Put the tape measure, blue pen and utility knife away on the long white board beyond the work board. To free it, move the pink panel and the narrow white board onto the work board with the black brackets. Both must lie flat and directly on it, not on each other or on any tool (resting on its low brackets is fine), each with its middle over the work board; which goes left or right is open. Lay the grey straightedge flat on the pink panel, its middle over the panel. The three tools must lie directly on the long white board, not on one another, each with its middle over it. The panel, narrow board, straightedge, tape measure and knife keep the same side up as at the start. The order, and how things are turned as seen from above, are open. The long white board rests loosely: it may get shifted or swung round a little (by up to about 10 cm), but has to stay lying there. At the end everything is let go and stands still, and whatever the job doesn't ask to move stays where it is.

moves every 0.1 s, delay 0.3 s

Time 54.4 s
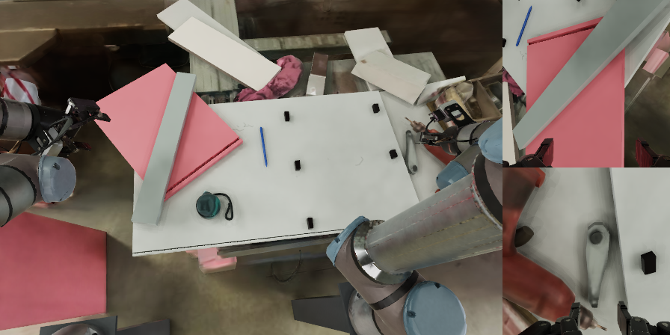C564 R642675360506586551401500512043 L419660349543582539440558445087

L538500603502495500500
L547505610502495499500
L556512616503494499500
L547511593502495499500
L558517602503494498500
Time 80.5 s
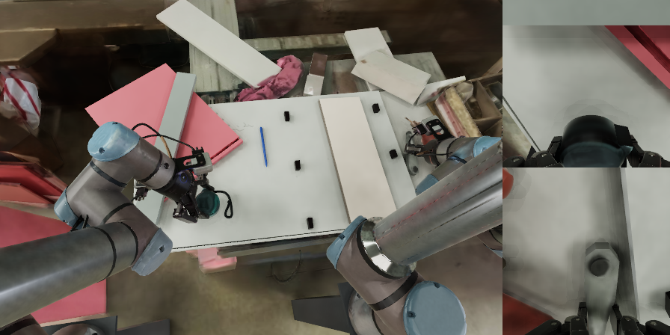C564 R642692361507586551401500514027 L487681309551586493513501599070

R499499495 L501476502
R499499495 L501475502
R500499495 L501474502
R500499495 L500474501
R500499495 L500477501
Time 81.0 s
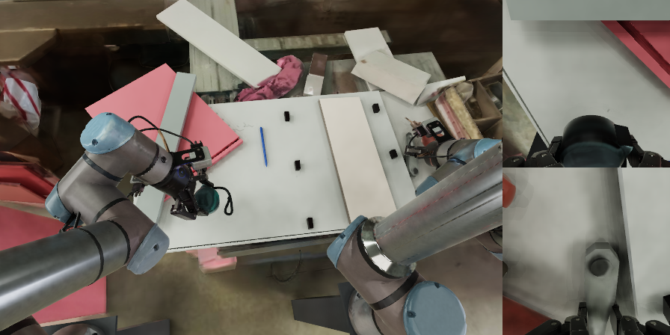C564 R642692359507586551401500514027 L487675309551586493513501599070

R499495494 L500483501
R499490492 L500489501
R499485494 L500493501
R499480495 L500496501
R499479497 L500497501
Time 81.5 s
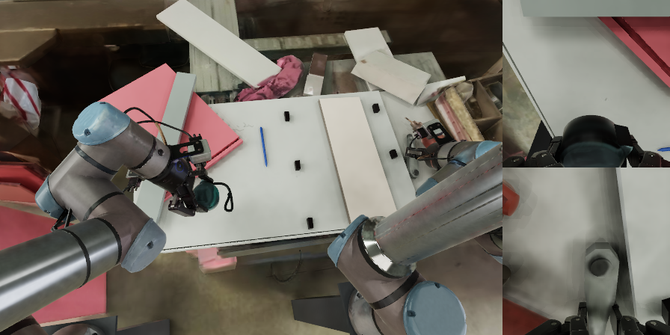C564 R642691358507586551401500514027 L487668309551586493513501599070

R499477498
R500476499
R500475500
R501475501
R501475501
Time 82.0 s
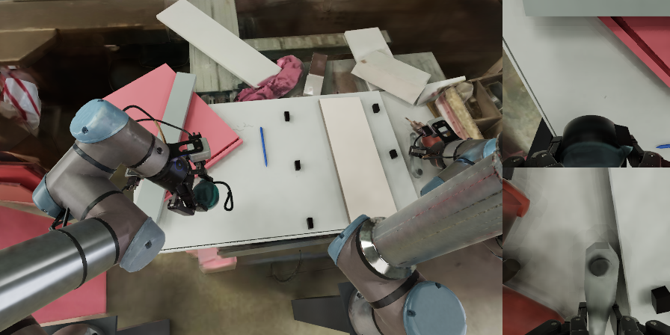C564 R641686356507586551401500514027 L487667309551586493513500599070

R501476501
R500481501
R500483501
R500484500
R500485500
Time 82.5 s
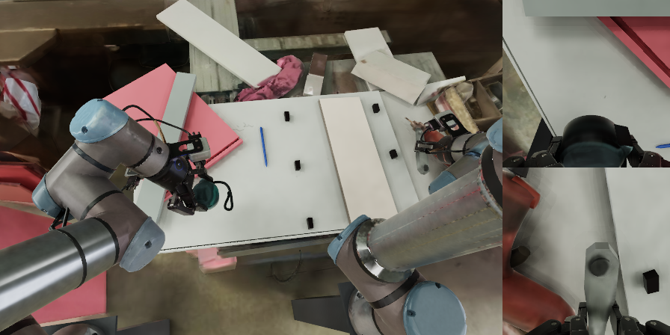C564 R641679356507586551401500514027 L487667309551586493513500599070

R500485500
R501486501
R501487501
R501488501
R501489501
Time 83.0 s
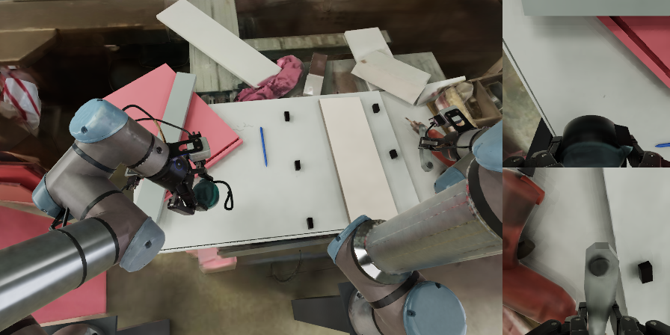C564 R641674356507586551401500514027 L487667309551586493513500599070

R500490501
R500491501
R500491500
R500492500
R500493500
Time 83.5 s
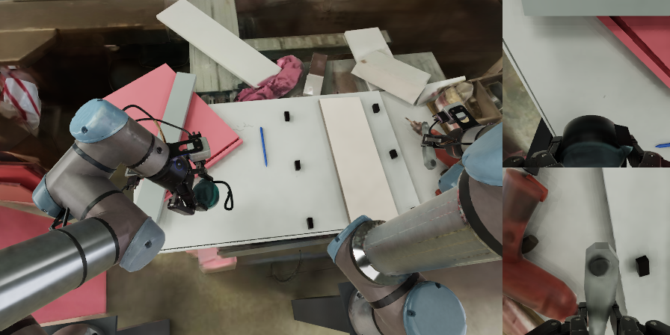C564 R641671356507586551401500514027 L487667309551586493513500599070

R500493501
R501494501
R501494501
R501494501
R500494501
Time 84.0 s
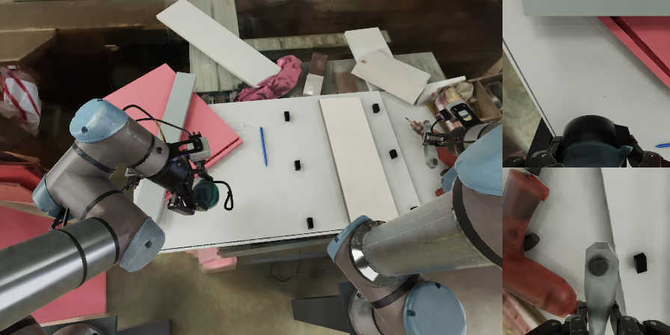C564 R641670356507586551401500514027 L487667309551586493513500599070

R500494500
R500495500
R500495500
R500495501
R501494501
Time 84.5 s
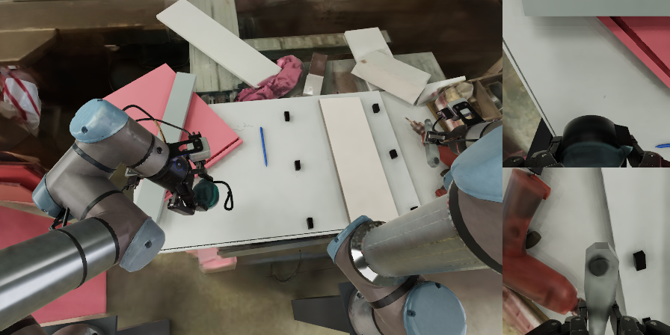C564 R641668356507586551401500514027 L487667309551586493513500599070

R501495501
R501496501
R500497501
R500498500
hold
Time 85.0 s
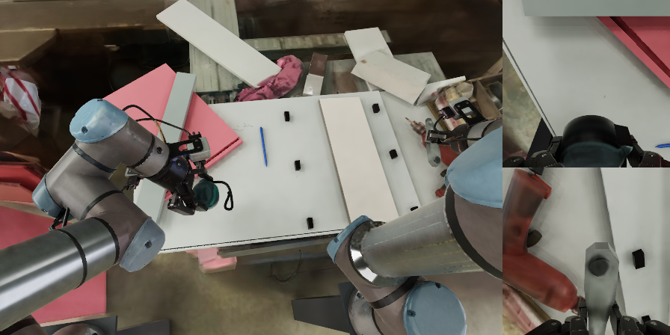C564 R641667356507586551401500514027 L487667309551586493513500599070

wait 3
L502500504
L506499515500496502490
L513497532500491503490
L520496554499485504490
L528496576499479505490
L535496597498473506490
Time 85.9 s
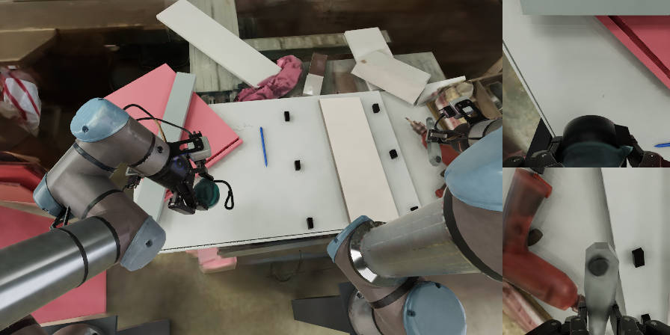C564 R641666356507585551401500514027 L487667311551586494512500599070

L539498616499467507490
L542500631499462507490
L533502604499470505490
L533505612500467504490
L533509620500463503490
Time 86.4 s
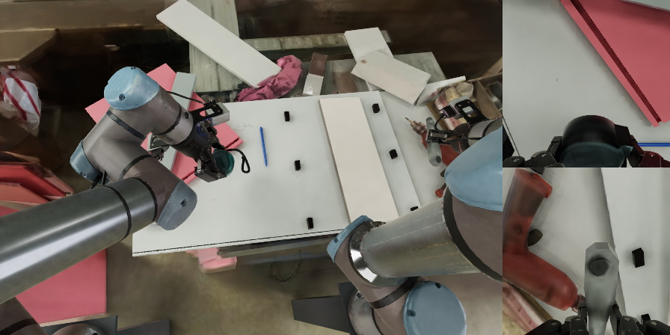C564 R641666356507585551401500514027 L498665338545589506485501599070

L534513635501458502490
L527512609501466501490
L525516614502463500490
L523520616503461499490
L521524623504458498490
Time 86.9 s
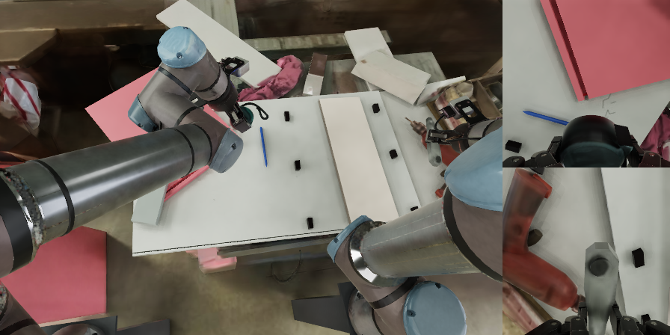C564 R641666356507585551401500514027 L508667370538591520453500588070

L518528625504456497490
L514531620505456495490
L509531609506458495490
L505531595506462494490
L502528580506468494490
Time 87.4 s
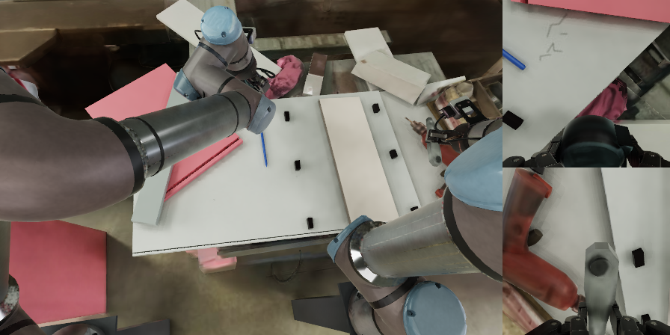C564 R641666356507585551401500514027 L516673410526589538419498558070

L500524562505474495490
L499518545504481496490
L498512528502488498490
L498508516501493499490
L498505508500496499490
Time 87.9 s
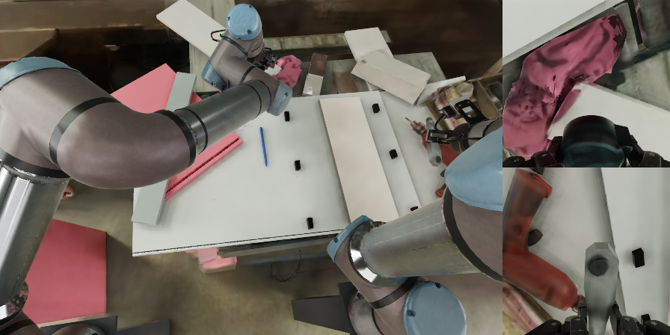C564 R641666356507585551401500514027 L518680433516585550404501529070

L499503504
L499503502
L499502501
L499502501
L499502500
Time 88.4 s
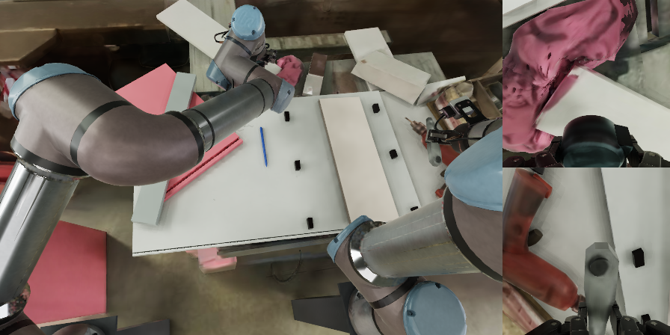C564 R641666356507585551401500514027 L518682439513584552402502521070

L499502500
L499502500
L499502500
L499502500
L499502500
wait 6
L502506501
L503511501500499500490
L504514501
L505516502501498500490
L506518502
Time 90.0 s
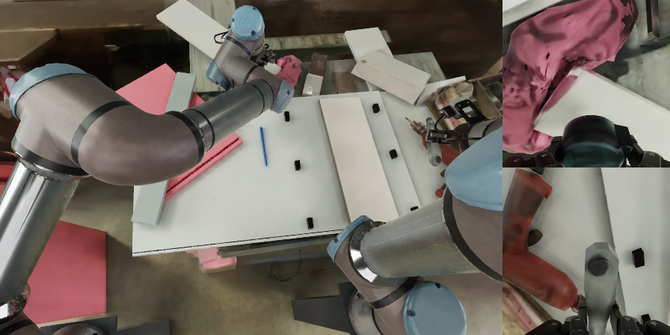C564 R641666356507585551401500514027 L517684439513585552402502521070

L505515502
L504515502
L504515501
L503513501
L503510501
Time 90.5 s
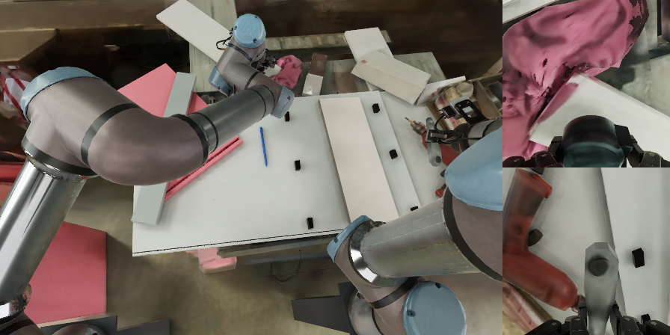C564 R641666356507585551401500514027 L518689439512585552402502519070

L502507500
L502505500
L502502500500500500517
L502501500500500500517
L502501500500500500517
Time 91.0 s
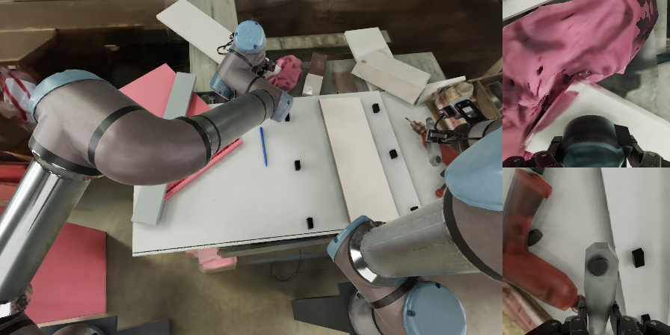C564 R641666356507585551401500514027 L518693439512585552402502519070

L502500500500500500517
L502499500500500500517
hold
hold
hold
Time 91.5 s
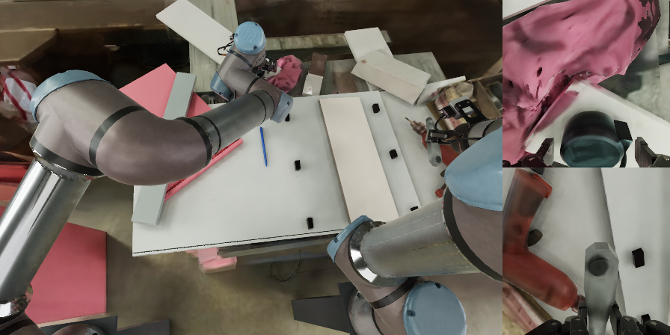C564 R641666356507585551401500514027 L518694439512585552402502519086

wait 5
L500488500
L500475500
L498453496
L496431493
L496440493
L496457493
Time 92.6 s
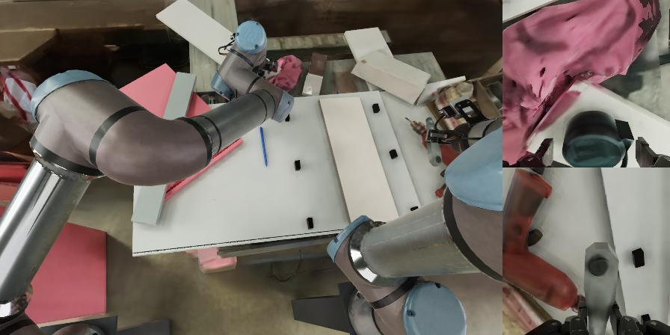C564 R641666356507585551401500514027 L519692439511585552402502519087

L497474496
L498486498
L499492499
L499495499
L500496499
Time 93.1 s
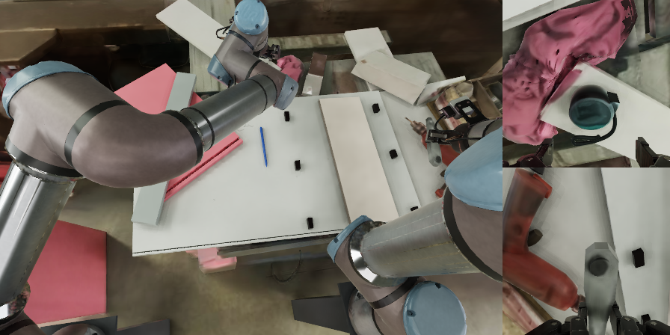C564 R641666356507585551401500514027 L518677438512585552402502519087

L500497499
L500498500
hold
hold
L490496501
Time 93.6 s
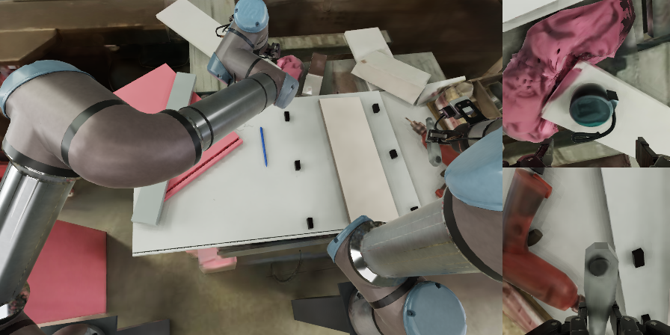C564 R641666356507585551401500514027 L518676437512585552402502519087

L463489502
L422478501499500500500
L374466496
L389470495
L357463483499500500500
L391473484
L359467468
L391474473
